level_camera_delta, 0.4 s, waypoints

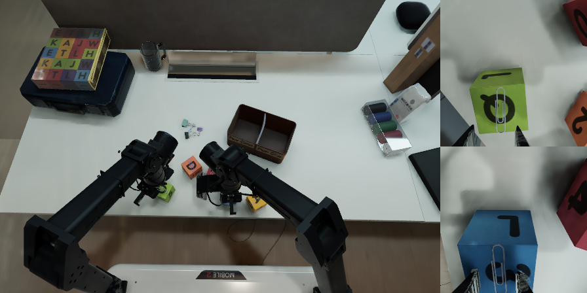R 30 836 233, 2 100 -3, -3 3 100, 26. L -190 803 247, -10 99 4, 53 2 85, 27. Camera 895, 0 91 42, 100 0 0

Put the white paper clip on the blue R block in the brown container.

R500500500501500500496 L500500500500500500499
